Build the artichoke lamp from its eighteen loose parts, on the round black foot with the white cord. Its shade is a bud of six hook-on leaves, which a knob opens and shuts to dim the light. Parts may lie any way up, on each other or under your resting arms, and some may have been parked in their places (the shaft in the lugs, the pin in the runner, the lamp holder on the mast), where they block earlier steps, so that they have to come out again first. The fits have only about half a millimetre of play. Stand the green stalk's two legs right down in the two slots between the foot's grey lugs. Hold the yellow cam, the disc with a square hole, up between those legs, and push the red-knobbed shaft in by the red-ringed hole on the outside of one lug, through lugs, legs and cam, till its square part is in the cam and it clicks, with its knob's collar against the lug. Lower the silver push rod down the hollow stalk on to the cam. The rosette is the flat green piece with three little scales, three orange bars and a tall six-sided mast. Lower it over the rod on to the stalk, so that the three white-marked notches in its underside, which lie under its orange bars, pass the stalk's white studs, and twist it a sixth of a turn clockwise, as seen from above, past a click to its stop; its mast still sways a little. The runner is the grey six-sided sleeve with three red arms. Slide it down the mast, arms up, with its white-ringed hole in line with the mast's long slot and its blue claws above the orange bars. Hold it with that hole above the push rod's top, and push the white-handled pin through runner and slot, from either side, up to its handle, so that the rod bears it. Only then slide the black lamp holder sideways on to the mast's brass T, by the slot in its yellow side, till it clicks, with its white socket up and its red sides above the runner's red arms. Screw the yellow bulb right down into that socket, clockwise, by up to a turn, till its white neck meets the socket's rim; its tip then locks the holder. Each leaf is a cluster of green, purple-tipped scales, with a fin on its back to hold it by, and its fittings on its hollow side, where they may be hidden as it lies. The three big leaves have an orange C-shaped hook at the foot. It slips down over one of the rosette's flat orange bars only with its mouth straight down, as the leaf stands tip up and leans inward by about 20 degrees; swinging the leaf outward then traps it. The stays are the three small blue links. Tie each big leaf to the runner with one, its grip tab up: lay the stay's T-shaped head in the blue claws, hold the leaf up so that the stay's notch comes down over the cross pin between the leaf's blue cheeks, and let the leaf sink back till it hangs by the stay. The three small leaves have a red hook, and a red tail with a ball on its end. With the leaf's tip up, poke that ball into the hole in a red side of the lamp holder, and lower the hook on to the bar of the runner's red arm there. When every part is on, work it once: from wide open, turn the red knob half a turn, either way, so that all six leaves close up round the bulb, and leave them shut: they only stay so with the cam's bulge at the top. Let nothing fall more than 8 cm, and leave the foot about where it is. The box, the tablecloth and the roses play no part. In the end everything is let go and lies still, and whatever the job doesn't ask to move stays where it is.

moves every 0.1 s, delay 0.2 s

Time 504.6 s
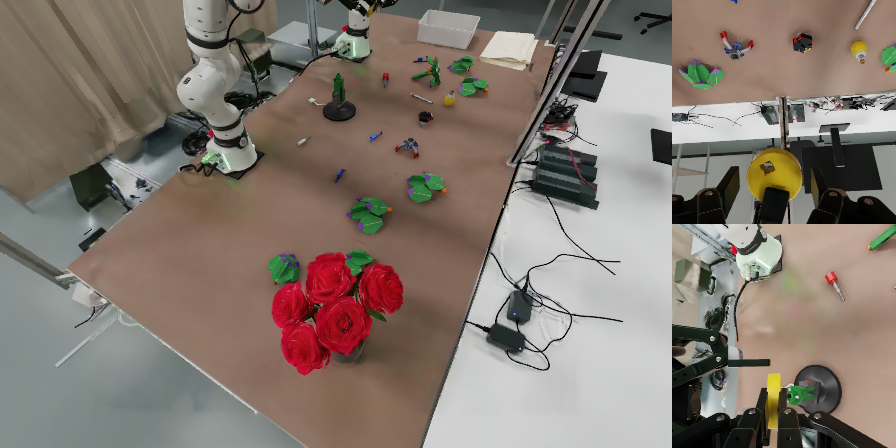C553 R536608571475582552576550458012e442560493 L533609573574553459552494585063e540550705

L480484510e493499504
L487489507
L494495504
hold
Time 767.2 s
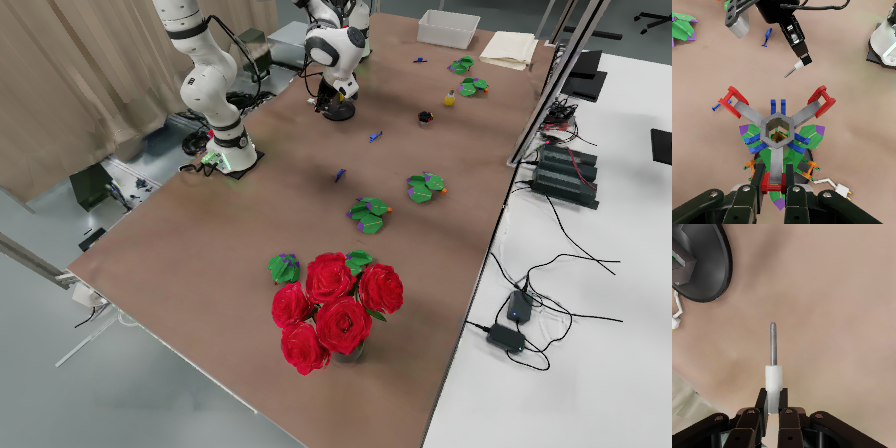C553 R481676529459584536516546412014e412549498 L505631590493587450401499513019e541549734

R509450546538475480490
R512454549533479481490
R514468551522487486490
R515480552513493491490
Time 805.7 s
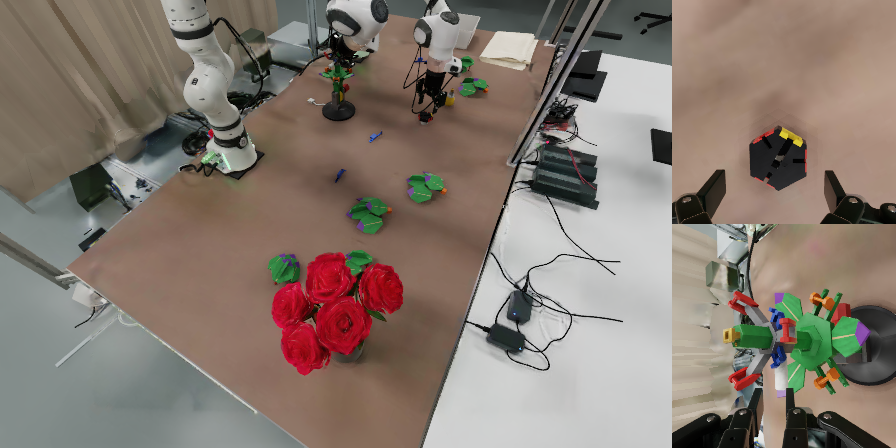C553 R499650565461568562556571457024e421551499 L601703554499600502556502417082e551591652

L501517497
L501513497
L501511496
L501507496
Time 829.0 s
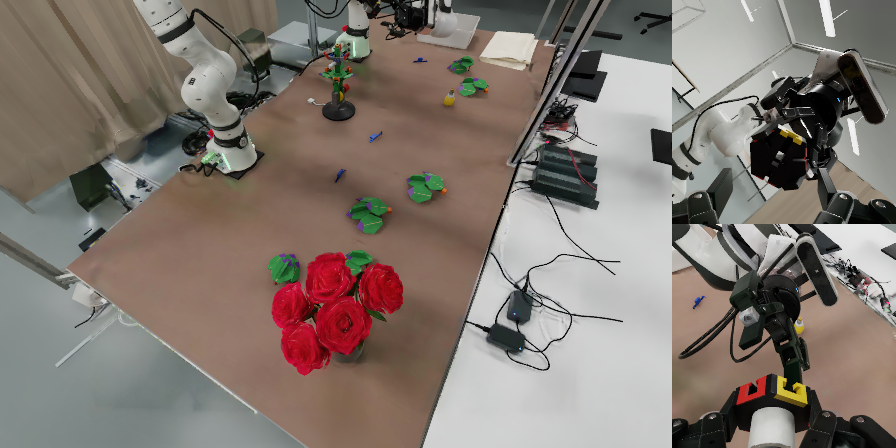C553 R538610571563575521543488410059e391550509 L544611574414467462501424565073e569564690

L497499500
L497499500
L497499500
R498502501496497500490 L497498500
R497504501493493500490 L497498500
R493509502485485499490 L498498500
R490513502479478498490 L498499500
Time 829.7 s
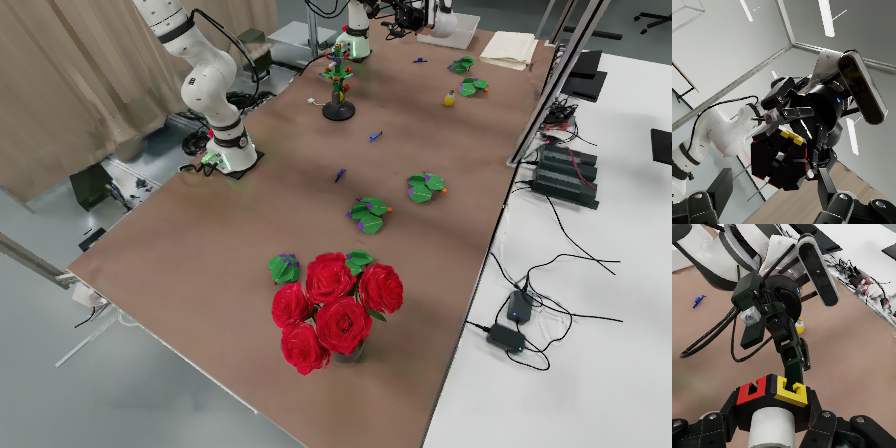C553 R538610572563575521545487412059e391550509 L544611574414467462501424565073e569564689

R486519502472469497490 L498499500
R485523501466464496490 L498499500
R484526501463460496490 L492503504500503496500
R484528501462458497490 L487508508500505493500
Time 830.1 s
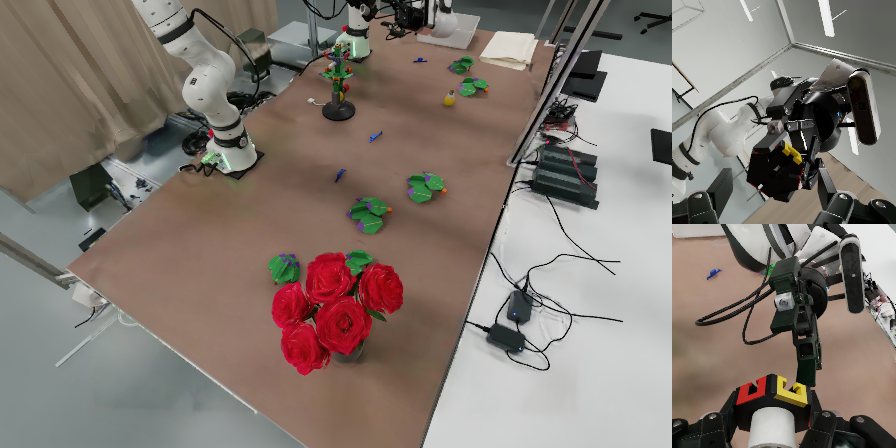C553 R533616573559578519569463438059e390549507 L544611574413467463501424565073e569564689

R485529501462457497490 L478518517499511485500
R487530500462456497490 L470527525498516478500
R488531500462455498490 L468538538498522469500
R489533500462455499490 L470546546497527462500
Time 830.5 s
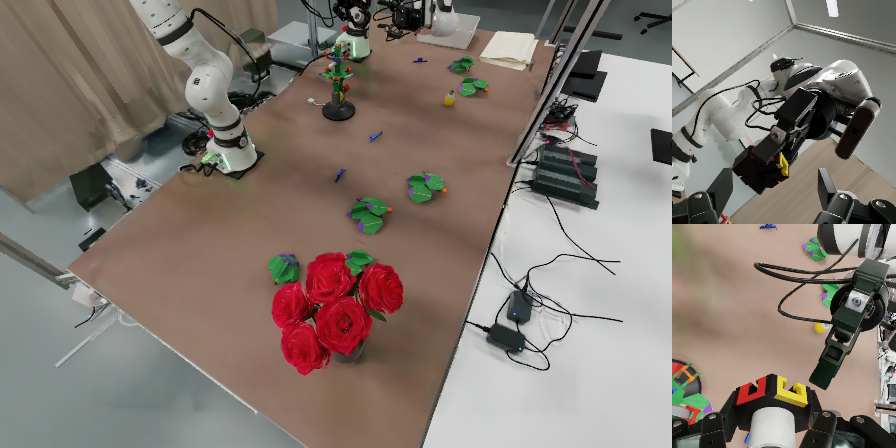C553 R527622574555582515583447484059e390549505 L539616579407477472499424565073e569564689

R490533500463454499490 L479549545497530458500
R491534501464454500490 L488549539496530455500
R492533500464455500490 L494544520495529455500
R493532499465456500490 L496539504493528455500
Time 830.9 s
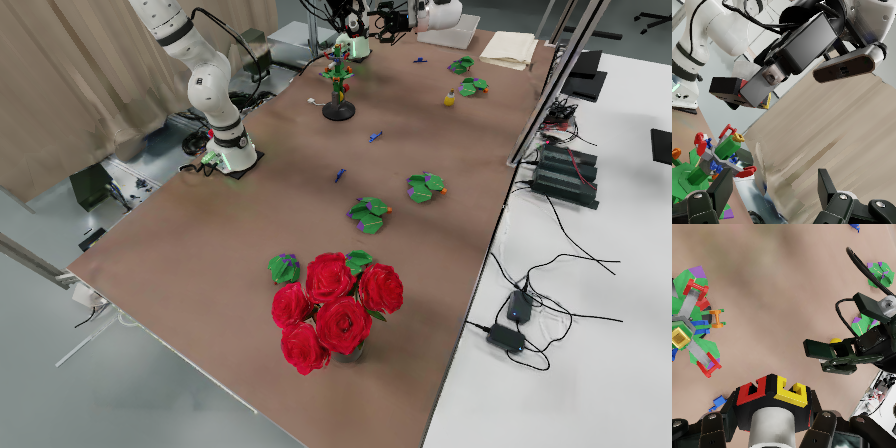C553 R522630573552585509575450543059e391549504 L532633595401516505492428569073e565563687

R495529499468460501490 L495530486492525459500
R496527498470463501490 L494523474491523462500
R498524498473467501490 L494515467491519467500
R499522498476470501490 L495510464491516472500
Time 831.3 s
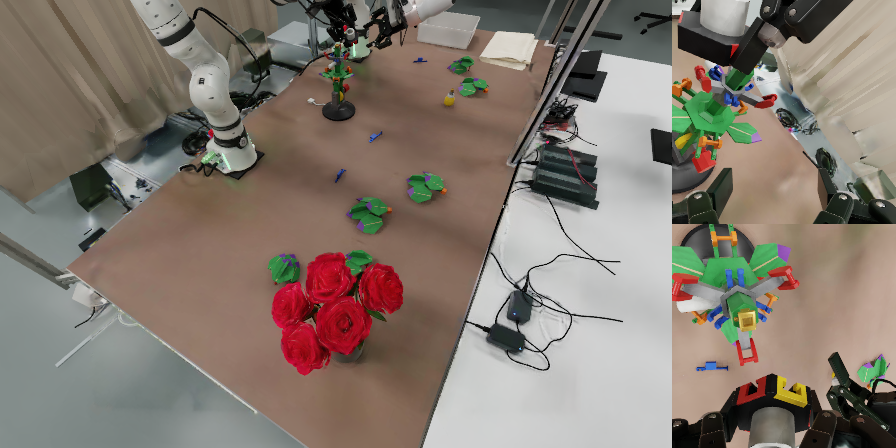C553 R517638572549587502548471583059e393549503 L531645596424558530484439578073e559562683

R500518499480476501490 L496506465492512478500
R501516499483480501490 L496504467492510482500
R503513499486484500490 L497503472494506487500
R504511499488487500490 L496502477495504490500
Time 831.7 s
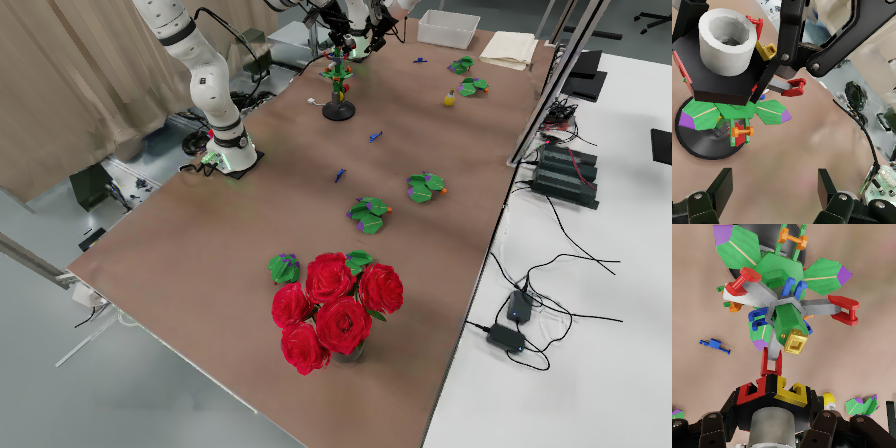C553 R515643572548587498524489596059e394548503 L530647588449579535484452586073e553563679

R505509500491491500490 L497501484497501494500
R506507500493495500490 L497500489498500497500
R507506501495497500490 L497500492
R507505501496498500490 L497500493
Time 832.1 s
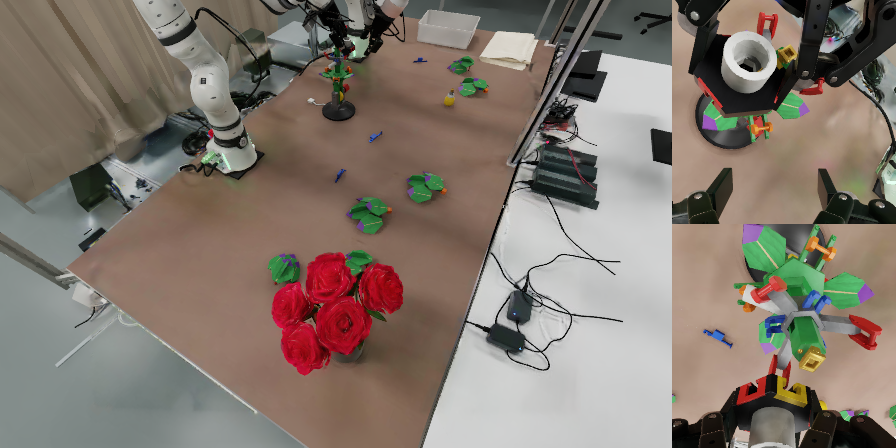C553 R514644571549587496515496599059e394548503 L530647584457584534485456589073e551564676

R507505501496498500490 L496501494
R507505501496498500490 L496501494
R507505501496498500490 L496500495
R507505501496498500490 L496500495
R507505501496498500490 L496500495
R507504502497498501490 L496500495
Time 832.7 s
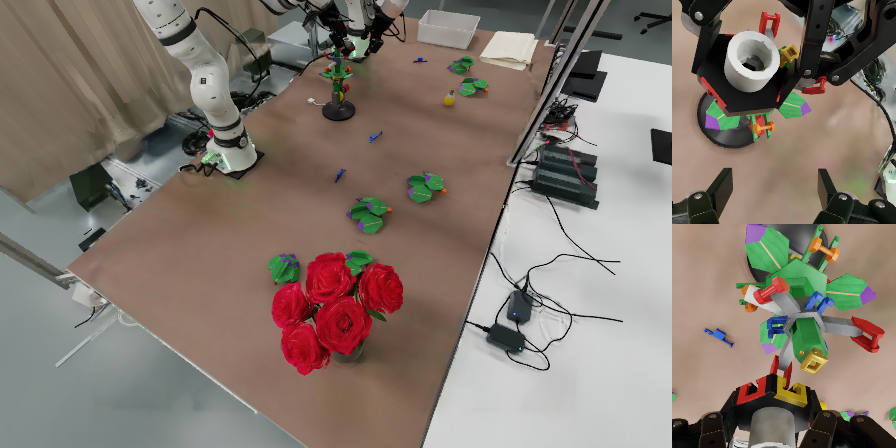C553 R514644571549587496514497599059e395548503 L530647584457584534485456589073e551564676

R506502504 L496500495
R505500504 L495500495
R504498503 L496500496
R503497502 L497500497
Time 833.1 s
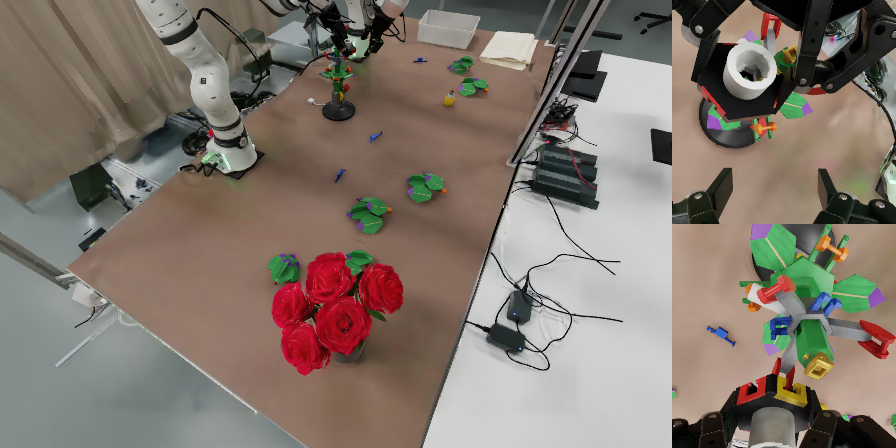C553 R515646571548587494513499599059e396548504 L530647583457584533484457589073e551564676

R502497501 L498500498
R502497501
R502498501
R502498501
R502497501
R502498501
R502498501
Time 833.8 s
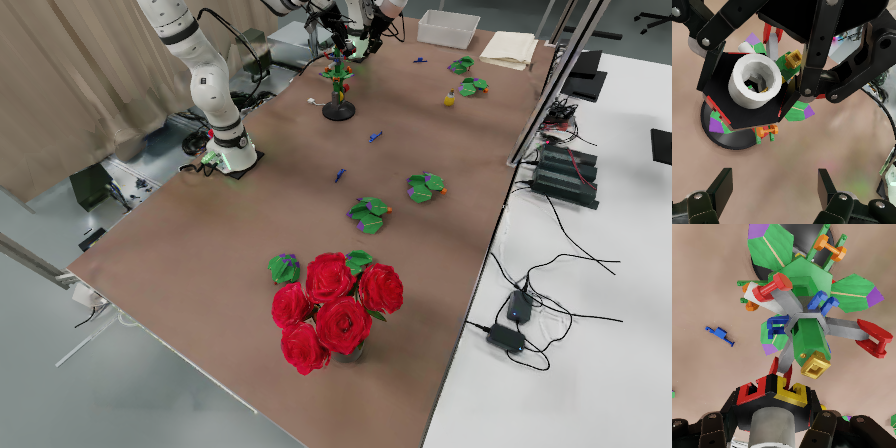C553 R516646572548588494513499599059e397548504 L529647582457584533484457589073e551564676

R502498501
R502498501
R502498501
R502498501
R502498501
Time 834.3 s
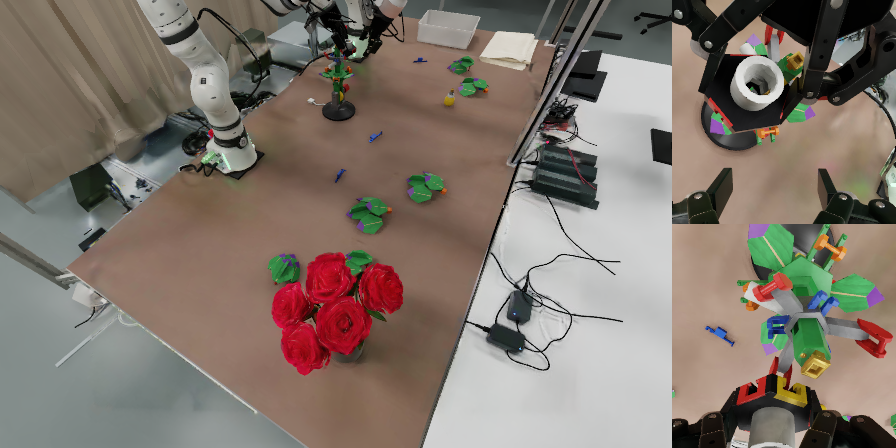C553 R516646572548587494512500599059e397548504 L529647582457584533483457589073e551564676

hold
hold
hold
hold
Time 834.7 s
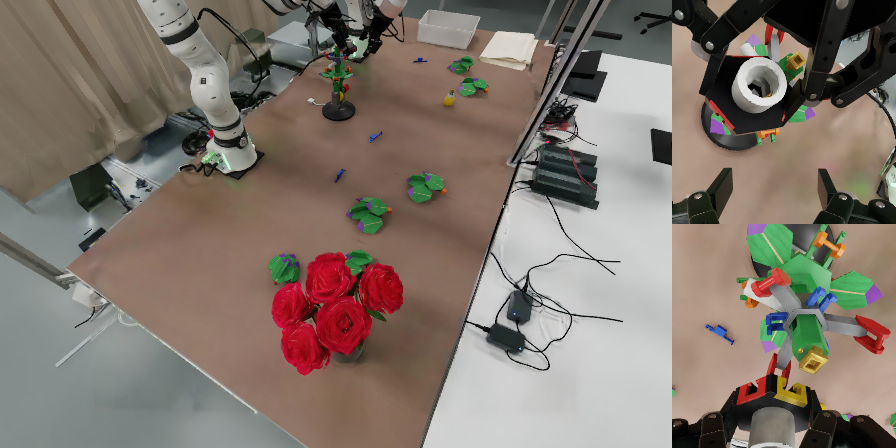C553 R516645572548587494512500599059e397548504 L529647582457584533483457589073e551564676

hold
R498501500
R496501501499499500490
R495501502
R494501503
R493500504
R493500503
R493500503
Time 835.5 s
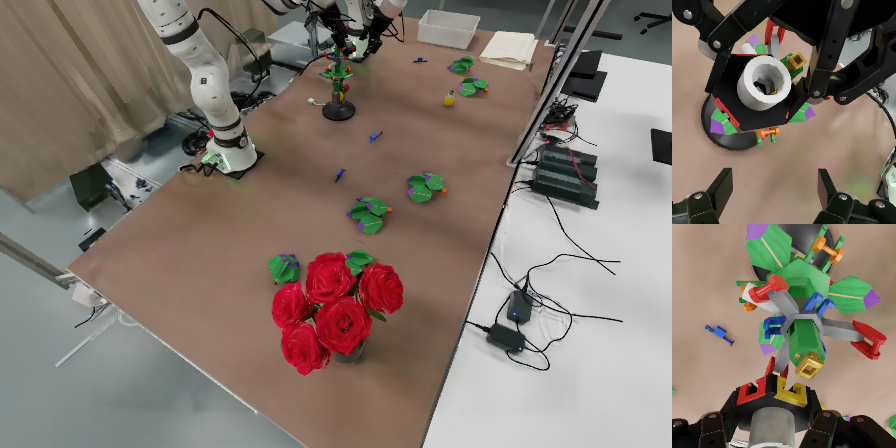C553 R515646573548587494511501599059e397548504 L529647582457584533483457589073e551564676

R493500503
R494500502
R495499501
R496499500
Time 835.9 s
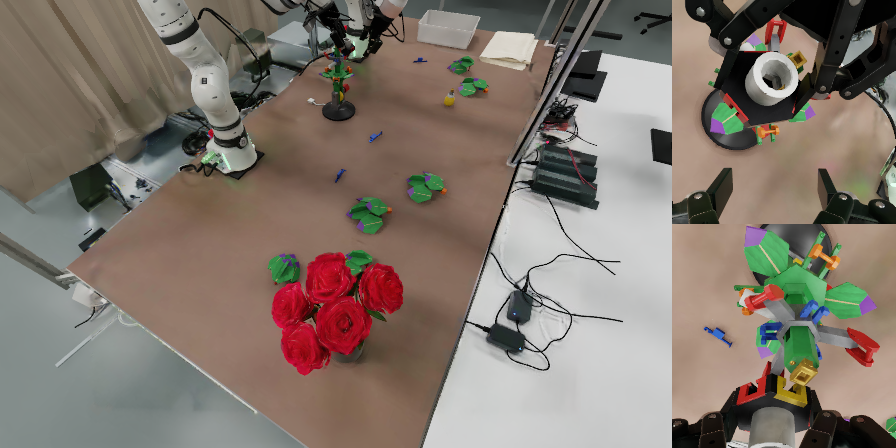C553 R514646574548588494510501599059e397548504 L529647582457584533483457589073e551564676

R496499500
R496499500
R496499500
R496499500
R496499500
R496499500
R497499499
R498499498
